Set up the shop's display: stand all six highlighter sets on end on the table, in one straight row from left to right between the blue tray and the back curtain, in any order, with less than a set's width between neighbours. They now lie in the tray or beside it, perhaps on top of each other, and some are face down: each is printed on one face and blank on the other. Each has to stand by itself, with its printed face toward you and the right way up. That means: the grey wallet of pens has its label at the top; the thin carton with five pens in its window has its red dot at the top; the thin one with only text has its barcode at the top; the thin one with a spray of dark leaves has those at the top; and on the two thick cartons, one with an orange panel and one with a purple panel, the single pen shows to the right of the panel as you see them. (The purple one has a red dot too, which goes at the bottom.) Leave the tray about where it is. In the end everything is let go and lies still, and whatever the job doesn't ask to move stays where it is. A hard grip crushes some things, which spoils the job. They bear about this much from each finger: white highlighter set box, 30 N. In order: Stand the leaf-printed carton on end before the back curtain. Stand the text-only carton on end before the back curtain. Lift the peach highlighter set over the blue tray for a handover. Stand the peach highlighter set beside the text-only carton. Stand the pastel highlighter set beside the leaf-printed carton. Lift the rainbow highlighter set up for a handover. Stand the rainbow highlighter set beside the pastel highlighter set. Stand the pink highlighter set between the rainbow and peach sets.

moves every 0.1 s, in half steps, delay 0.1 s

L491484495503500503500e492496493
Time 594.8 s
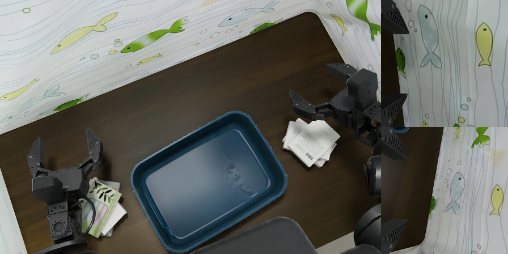C576 R571725338451558565580500560108e614712219 L429727306477528593597500524108e469718162

L469442484511498510500e467486473
L447384470525494520500e437470451
L447332459534496523500e414452438
L470300455539502523500e400436436
L497280456544506520500e393422444
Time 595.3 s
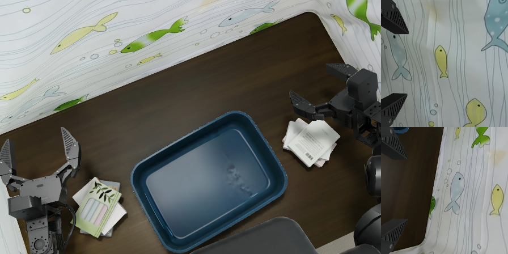C576 R571725338451558565580500560108e614712219 L420694298473501596596507527108e455710154

L527290461542512513500e398418458
L546320468536514507500e412422474
L548364475527514501500e431434485
L533420485515510499500e460458494
L514472492504504500500e486484497
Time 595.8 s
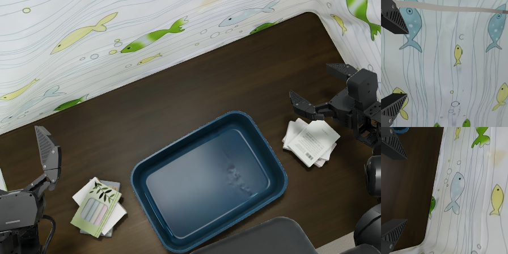C576 R571725338451558565580500560108e614712219 L428652291483472595598505519108e435694146

L503494497
hold
hold
hold
hold
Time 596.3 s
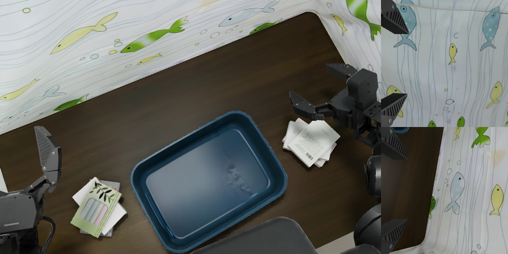C576 R571725338451558565580500560108e614712219 L429652291484472595598505518108e433692146

L501504503e497498501
L505514510496504500500e490494505
L509530521489508500500e478484507
L514544531483510500500e465476513
L520560537476514502500e455466518
L525574541470516502500e449458522
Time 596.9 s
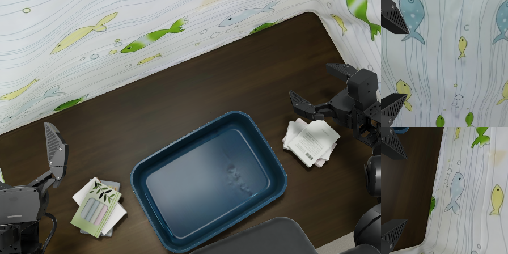C576 R571725338451558565580500560108e614712219 L432660297492483598599506510108e427686149

L527586542465518502500e442450530
L530594541463520503500e439442537
L530606534458520504500e438434546
L531614526455520507500e440426553
L530620517450520507500e443418562
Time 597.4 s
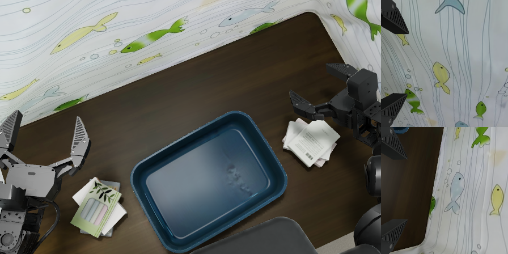C576 R571725338451558565580500560108e614712219 L441686306510519598599508489108e412671160

L528622506448520508500e448412571
L522618493447520510500e456408578
L515616482446518512500e466404586
L508610471444518513500e478404594
L499596461444516518500e489400598
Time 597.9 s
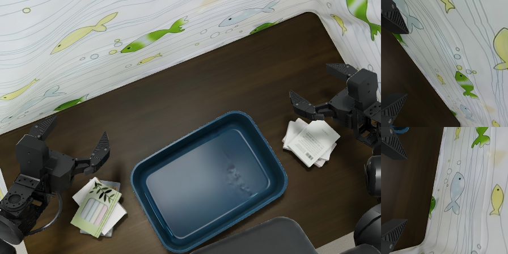C576 R571725338451558565580500560108e614712219 L448718303522565572594504467108e403647180

L492580457446512519500e503404601
L493568449446510519500e517408604
L488554445448510519500e530412605
L490540445452510521500e542416605
L486528446454506521500e553426600
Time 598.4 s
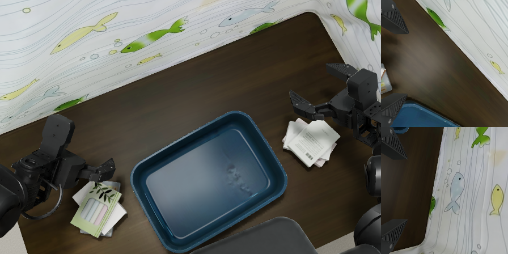C576 R571725338451558565580500560108e614712219 L447735288515594531590500457108e408624207

L490516447456504522500e561434595
L495506451460502522500e567444589
L502496454463502518500e572450582
L504492459466502517500e575458574
L505488463470502519500e576468566
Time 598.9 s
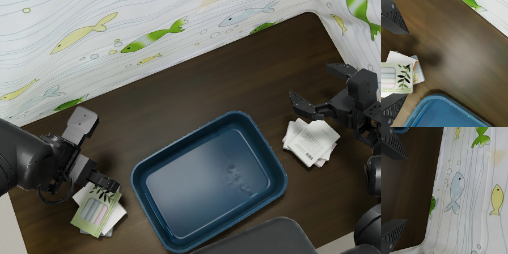C576 R571725338451558565580500560108e614712219 L448736274499600494590498456108e424609229

L511486466473500516500e573474557
L515486471478500513500e567480548
L512486474480500514500e562486540
L510488478483500511500e554490533
L512492485488500508500e542494524
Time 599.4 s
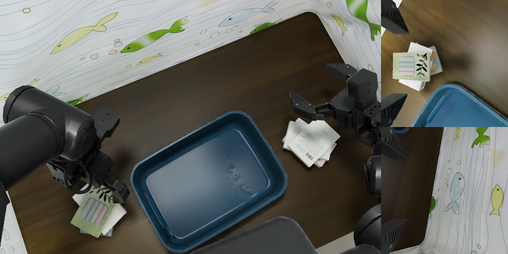C576 R571725338451558565580500560108e614712219 L452733266487595473590500456108e440604241

L508494490491498507500e531496516
L502496494496500505500e518498509
Le506498502
hold
L497498503
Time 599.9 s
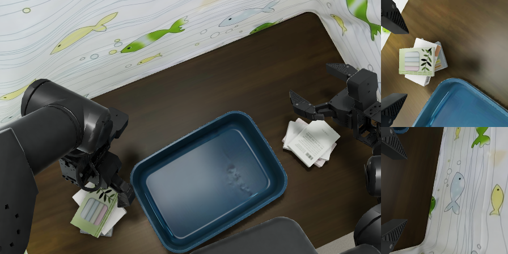C576 R571725338451558565580500560108e614712219 L453732264484594469590500456108e446603244

L497498503
L497498503
hold
hold
hold
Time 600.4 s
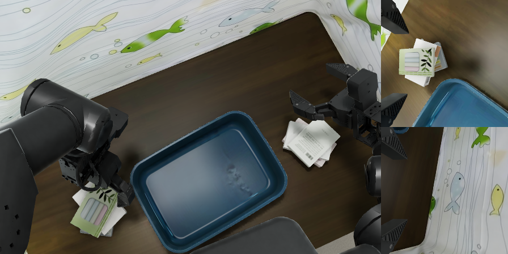C576 R571725338451558565580500560108e614712219 L453732264484594469590501456108e446603244

hold
hold
hold
hold
hold
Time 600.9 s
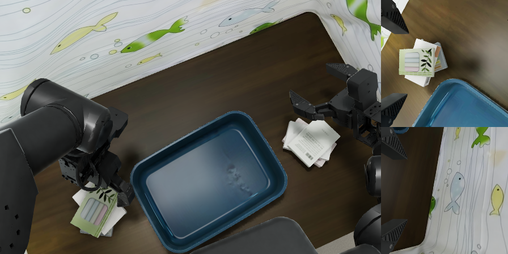C576 R571725338451558565580500560108e614712219 L453732264484594469590501456108e445604244

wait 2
L500510500503500499494
L497518501506500496494
L497532497509498493495e438530484
L498544495512498492500e427538479
L505556491512500490500
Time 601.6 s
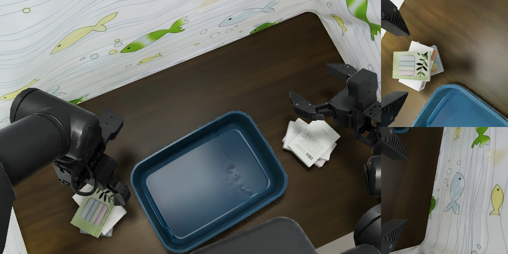C576 R571725338451558565580500560108e614712219 L451738266487596477590501457102e437607241

L505558491512500492500
L501552485507500494500
L500546487504500495500
L502532490501500496467
L502522490499500497467
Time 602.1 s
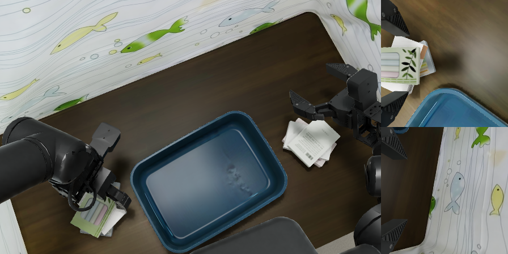C576 R571725338451558565580500560108e614712219 L451749265492598484590500457098e429614239

L504512495500500500471
L503506497500498500486
L503502497500500500493
L503504497500500500493
L500492496500500500493
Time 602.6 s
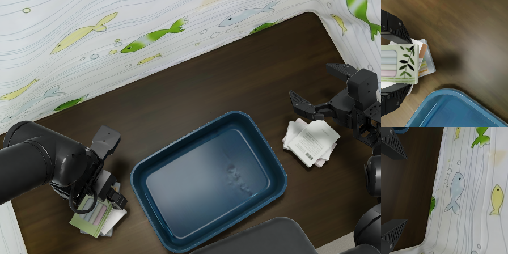C576 R571725338451558565580500560108e614712219 L451751264491598484590501457077e427614238

L498482495502498501490
L486470493509494503490
L474464488515492506490
L464464487523488508490
L459466489528486510490
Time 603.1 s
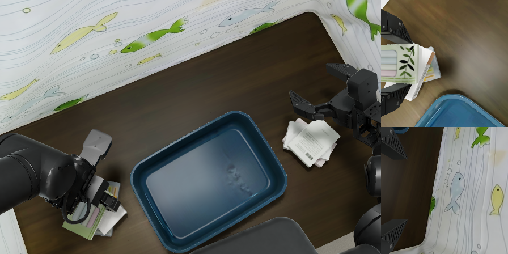C576 R571725338451558565580500560108e614712219 L445744263487599496592511463077e422611227

L461470490529484508490
L465470496531484509490
L468470501531484507490
L472472507532484505490
L474472514532484505490
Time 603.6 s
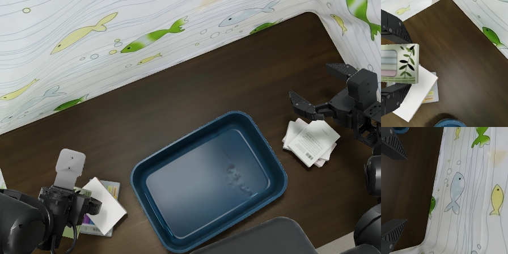C576 R571725338451558565580500560108e614712219 L434736264477595522595527482077e413611204

L477474515533486504490
L480476520533486504490e473546418
L484478522533486502490
L487480529534486500490
L486482531532486499490
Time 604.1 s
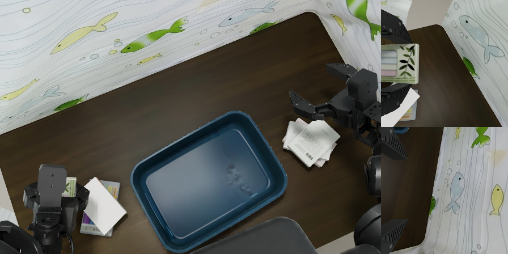C576 R571725338451558565580500560108e614712219 L428729271469583547594533504077e406622185

L489486534534488500490
L491488537535488498490
L495496537534490495490
L494498540533490497490
L496506541532490495490
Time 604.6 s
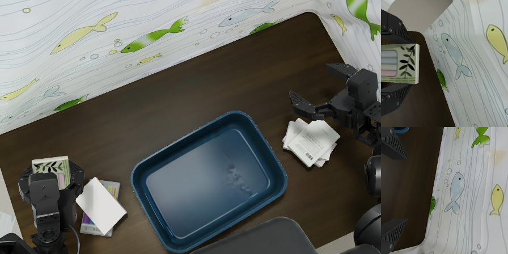C576 R571725338451558565580500560108e614712219 L425724283463563568593529524077e404640176

L496508545534492493490
L495512547536492494490
L499516549534492493490
L500522547531494492490
L498524546530494494490
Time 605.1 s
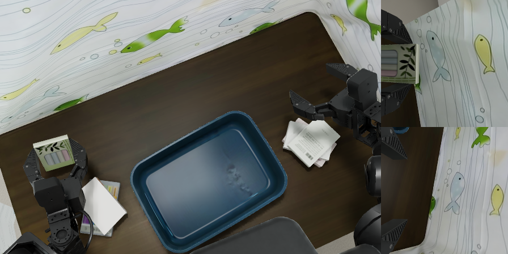C576 R571725338451558565580500560108e614712219 L425726296461540583592515536077e409672168

L498522540525496494490
L501524532522498493490
L499518527518498496490
L501520522514498497490
L499514519511500498490
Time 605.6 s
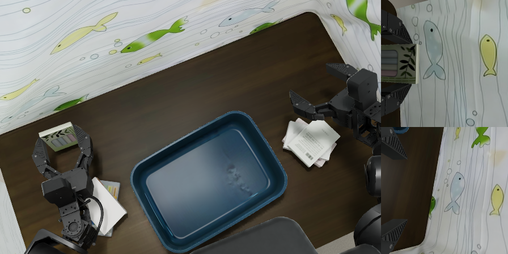C576 R571725338451558565580500560108e614712219 L425731304461524589592504540077e420693167

L501514515510500497490
L500512513507500498490
L501512509507500498490
L499508508
L502512507
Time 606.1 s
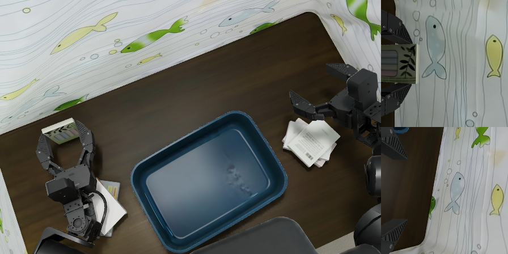C576 R571725338451558565580500560108e614712219 L425734307461519590592500540077e425700169

L500510504
L502510501
L502510501
L502508501
L502506501
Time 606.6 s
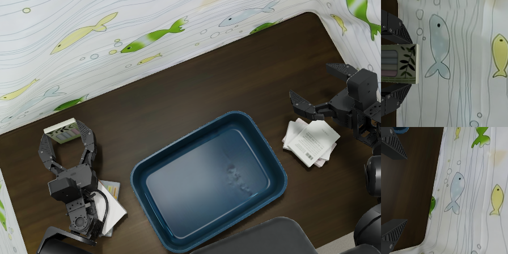C576 R571725338451558565580500560108e614712219 L425736308461518590592500540077e427701169

L502506501
L503506499
L503506499
L503506499
L501506498
L501506498
L501506498
R496498500501498498500e503500503 L501506498
R482490502503492497500e512498513 L501506498
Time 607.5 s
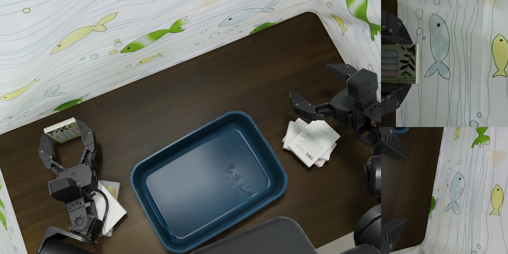C576 R571725338451558565580500561108e615712221 L425736308461518590592500540077e427702170

R462478505507482494500e524496526 L501506498
R443468505510474491500e534492540 L501506498
R427462501514468486500e543486552 L501506498
R415462492515460482500e552480562 L501506498
R410466479516454478500e557470572 L501506498
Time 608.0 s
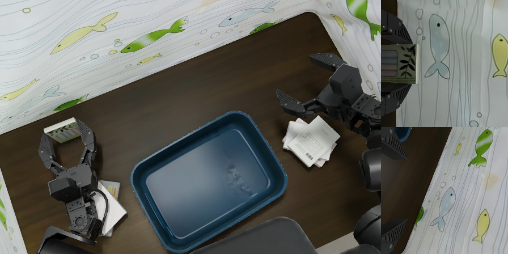C576 R557718338442558557562487577108e623708231 L425736308461518590592500540077e427702170

R411476469516450474500e560460580 L501506498
R414488456516448469500e559450588 L501506498
R425500444514446467500e558438592 L501506498
R439516433512446462500e554428590 L501506498
R464530429511448457500e550416591 L501506498
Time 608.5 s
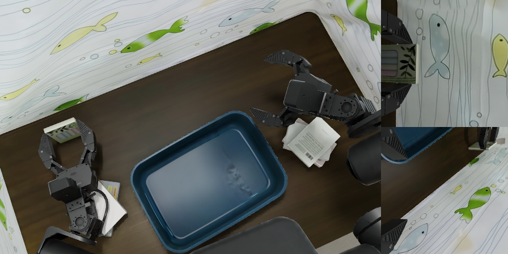C576 R537717326438570536514465593108e638695251 L425736308461518590592500540077e427702170

R487542425508448456500e544406584 L501506498
R514552428505452453500e537398578 L501506498
R539558435505456451500e529390572 L501506498
R562558442504460448500e522386561 L501506498
R584554450502464449500e513386552 L501506498
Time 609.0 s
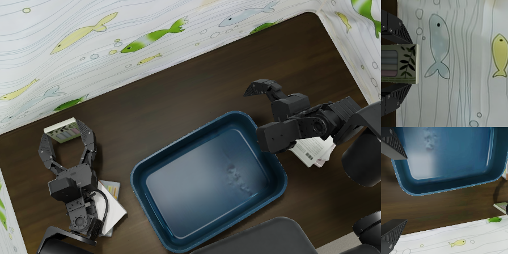C576 R542730309462591517461467586108e646670270 L425736308461518590592500540077e427702170

R597544461501470451500e507388539 L501506498
R606538467499476451500e498396533 L501506498
R606530473498480454500e492406529 L501506498
R602518484499486461500e491410518 L501506498
R593506491502490467500e492422510 L501506498
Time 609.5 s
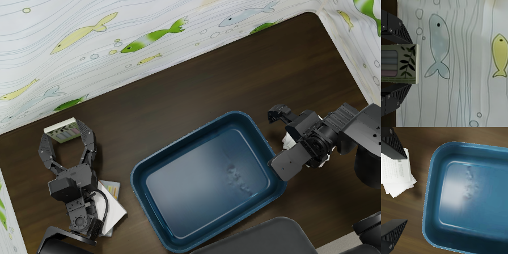C576 R568739301498599512435489575108e647645278 L425736308461518590592500540077e427702170

R577502492500492472500e492438505 L501506498
R558500492499494480500e493456502 L501506498
R536498496500498489500e496474499 L501506498
R513498499e497490501 L501506498
L501506498
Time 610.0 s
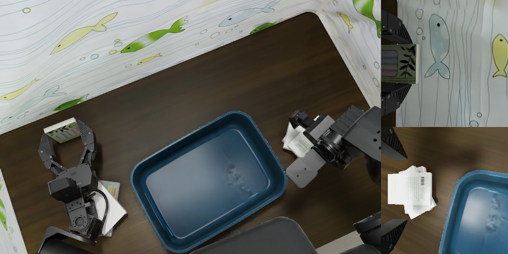C576 R581739300512598512431499572108e646634279 L425736308461518590592500540077e427702170

L501506498
L501506498
L501506498
L501506498
L501506498
L501506498
L501506498
R501510503498498499494 L501506498500500500523
R502518505498498499494 L501506498500500500523
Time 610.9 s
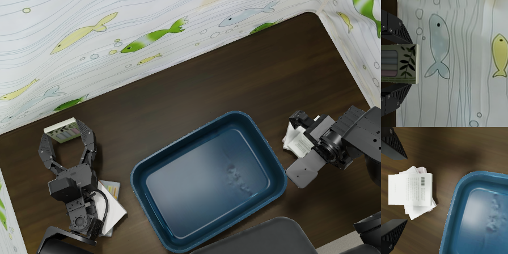C576 R581740300512599512430500572107e646635279 L425737308461518590592500540079e427702169

R505530508 L501500498500500500519
R504538506 L500494500502500501508
R506542502 L503494492
R508544501 L503494486
R506534500498500499470 L508492479497500501500
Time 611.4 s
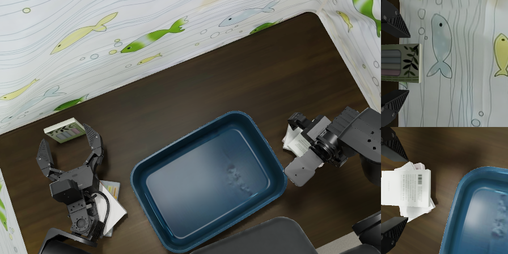C576 R582748302512598512430500572102e646641279 L426737306461518590592500540099e426700169

R504524501498500499470 L508488477494502504500
R502512501500502500475 L507488486486506510500
R502504501500502500489 L503488492477506515500
R500502500500500500495 L499480502476510519500
R500502500500500500495 L499474508474512518500
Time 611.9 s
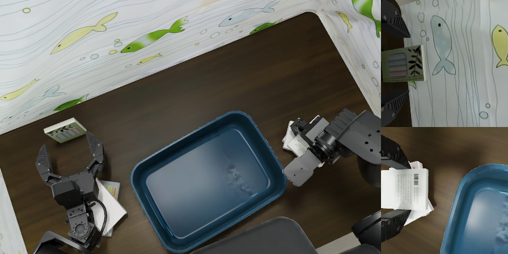C576 R582751302513598512430500572077e647644279 L427736303463529588593515534099e419692168

R500492504 L497474508473512520500
R501480509502502501506 L501472509475514521500
R501468532509508503500 L500478506473516520500
R501464549512514507500 L500476506474518518500
R501468566517520511500 L498476506477516517500
